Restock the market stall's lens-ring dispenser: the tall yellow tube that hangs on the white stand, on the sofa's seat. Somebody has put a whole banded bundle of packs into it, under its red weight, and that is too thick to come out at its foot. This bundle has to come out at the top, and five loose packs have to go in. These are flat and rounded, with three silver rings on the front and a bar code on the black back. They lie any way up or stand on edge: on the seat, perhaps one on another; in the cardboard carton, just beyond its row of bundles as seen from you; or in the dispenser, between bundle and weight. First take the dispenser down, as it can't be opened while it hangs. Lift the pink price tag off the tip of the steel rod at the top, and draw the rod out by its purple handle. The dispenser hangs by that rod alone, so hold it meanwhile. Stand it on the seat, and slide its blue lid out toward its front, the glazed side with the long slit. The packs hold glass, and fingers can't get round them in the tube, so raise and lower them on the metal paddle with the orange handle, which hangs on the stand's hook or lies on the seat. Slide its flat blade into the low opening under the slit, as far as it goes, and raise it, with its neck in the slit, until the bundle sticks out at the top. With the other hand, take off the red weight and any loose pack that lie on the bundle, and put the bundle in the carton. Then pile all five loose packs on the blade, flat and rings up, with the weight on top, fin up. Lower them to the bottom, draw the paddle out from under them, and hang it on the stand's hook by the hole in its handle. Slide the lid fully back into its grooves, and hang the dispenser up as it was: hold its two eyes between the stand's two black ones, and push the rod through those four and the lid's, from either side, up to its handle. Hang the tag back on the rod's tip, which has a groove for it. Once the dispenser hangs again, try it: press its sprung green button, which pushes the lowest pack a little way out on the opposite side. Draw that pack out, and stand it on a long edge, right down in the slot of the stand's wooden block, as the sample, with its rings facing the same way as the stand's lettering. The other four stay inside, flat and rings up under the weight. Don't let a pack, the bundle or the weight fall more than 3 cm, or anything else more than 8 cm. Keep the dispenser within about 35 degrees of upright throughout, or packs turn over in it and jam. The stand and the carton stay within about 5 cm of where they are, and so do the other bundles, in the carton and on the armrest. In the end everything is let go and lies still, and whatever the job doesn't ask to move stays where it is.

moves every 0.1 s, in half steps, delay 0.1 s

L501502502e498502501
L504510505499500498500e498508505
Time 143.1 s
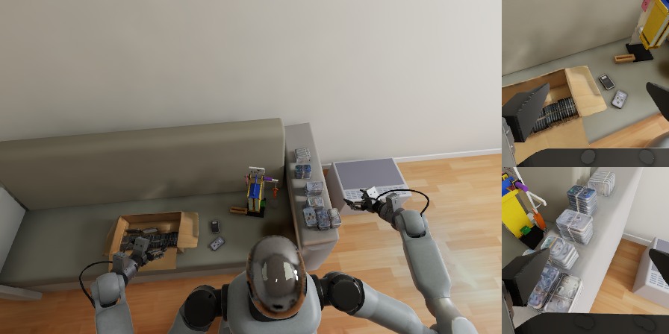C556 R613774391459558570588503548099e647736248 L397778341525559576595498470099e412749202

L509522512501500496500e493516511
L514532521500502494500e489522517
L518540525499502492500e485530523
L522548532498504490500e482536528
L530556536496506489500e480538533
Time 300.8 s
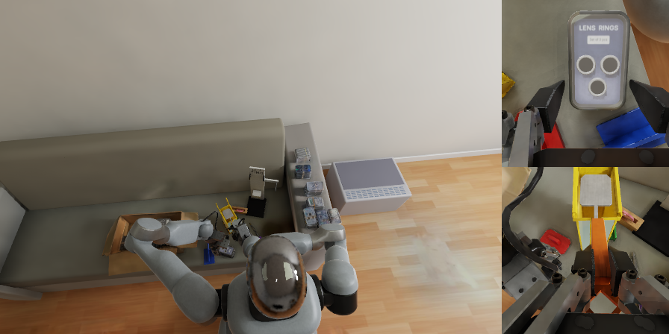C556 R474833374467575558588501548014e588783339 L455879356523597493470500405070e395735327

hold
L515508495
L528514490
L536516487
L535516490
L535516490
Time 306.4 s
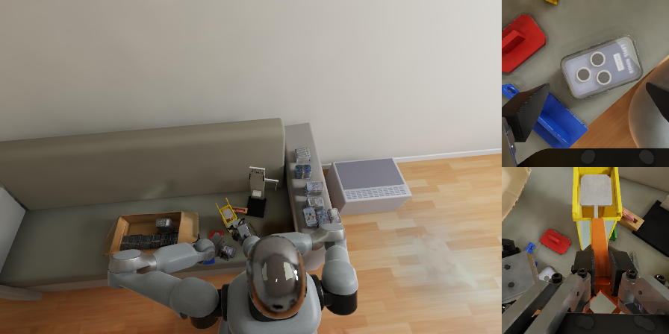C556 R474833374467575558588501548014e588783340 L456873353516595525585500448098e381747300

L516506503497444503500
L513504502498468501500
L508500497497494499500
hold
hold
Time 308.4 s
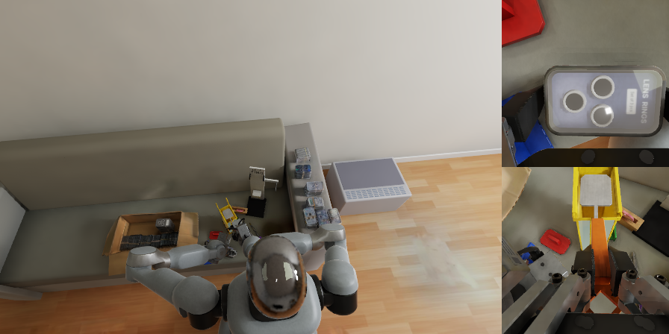C556 R474833374467575558588501548014e588783340 L459885357508596527595500469098e389759307

L503504497498500501460
L501502497500502500460
L501502497500502500460
L499502498500500500460
L499502498500500500460
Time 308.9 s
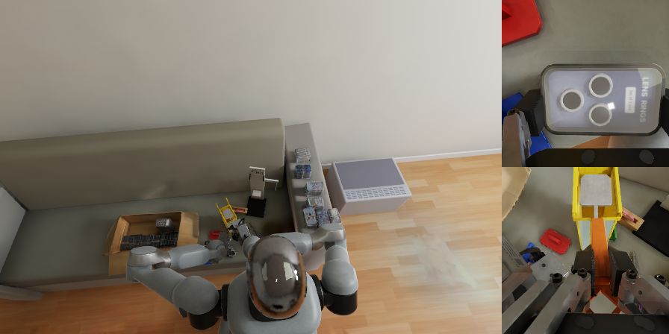C556 R474833374467575558588501548014e588783340 L459885357508596527595500469084e389759307

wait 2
L499496498
L499490498
L499484498
L503480503
L504486505
L504492505
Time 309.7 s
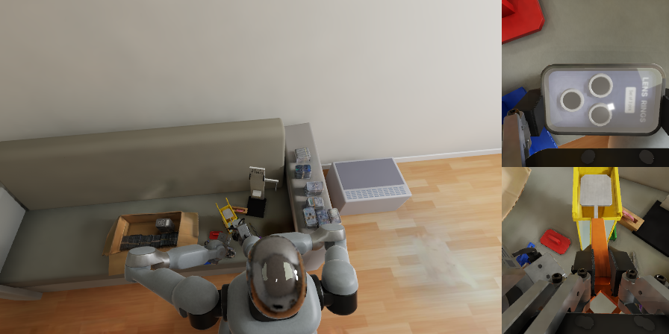C556 R474833374467575558588501548014e588783340 L459884356508596526595501469084e388758306

L502494506
L502494506
L502494506
L501496504
hold
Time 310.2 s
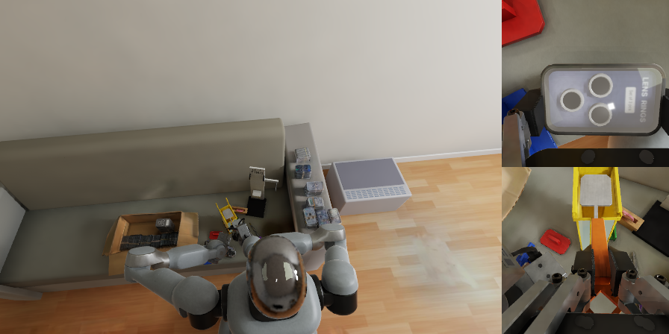C556 R474833374467575558588501548014e588783340 L459883356508596527595500469084e387757306

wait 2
L493482505
L486464507499504498490
L486448514498518490490
L487442516498530484490
L478444516499532485490
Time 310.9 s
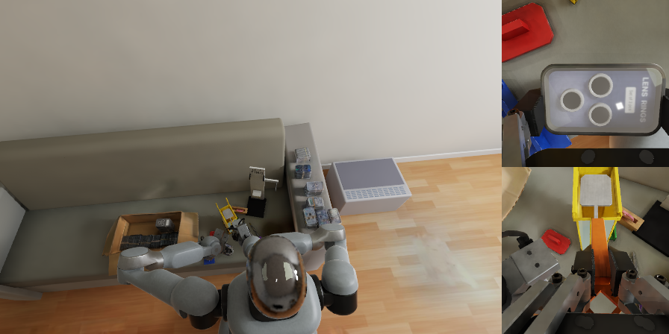C556 R474833374467575558588501548014e588783340 L457873359518595524590493457084e383749303

L479446514497532486490
L476440522498532488490
L467434533501532491490e487440494
L466432542506530498490e492442501
L463430550510528505490
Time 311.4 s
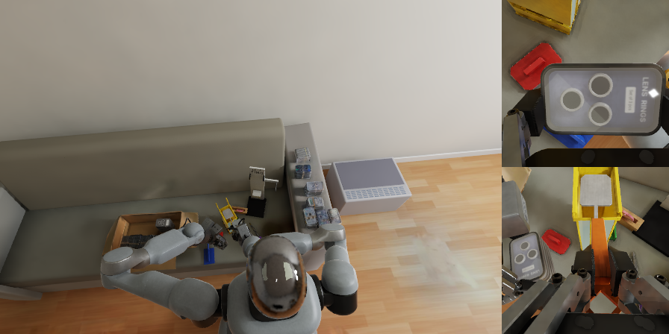C556 R474833374467575558588501548014e588783340 L452856365534593516572486432084e379735298

L465428549512526509490
L465428551512524510490
L467430550512524509490
L467430550512524509490
L477434555510520509490e508456521
